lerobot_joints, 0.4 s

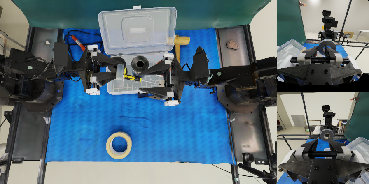R joints 3 -7 47 0 -40 1, -22 -8 274, -4 100 2, 100 4 0, 40. L joints 3 -21 59 -1 -38 0, 21 74 264, 6 -100 0, -100 -6 1, 23. Camera -138 10 678, 20 0 -98, 1 -100 0
{"right_j1.pos": 2.9, "right_j2.pos": -7.5, "right_j3.pos": 46.8, "right_j4.pos": -0.3, "right_j5.pos": -40.4, "right_j6.pos": 0.5, "right_grip.pos": 64, "left_j1.pos": 2.8, "left_j2.pos": -20.5, "left_j3.pos": 59.4, "left_j4.pos": -1.4, "left_j5.pos": -38.5, "left_j6.pos": 0.0, "left_grip.pos": 37}

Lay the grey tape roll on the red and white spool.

{"right_j1.pos": 3.3, "right_j2.pos": -7.1, "right_j3.pos": 46.7, "right_j4.pos": -0.4, "right_j5.pos": -40.5, "right_j6.pos": 0.7, "right_grip.pos": 64, "left_j1.pos": 2.7, "left_j2.pos": -20.3, "left_j3.pos": 58.6, "left_j4.pos": -1.5, "left_j5.pos": -39.4, "left_j6.pos": 0.6, "left_grip.pos": 0}
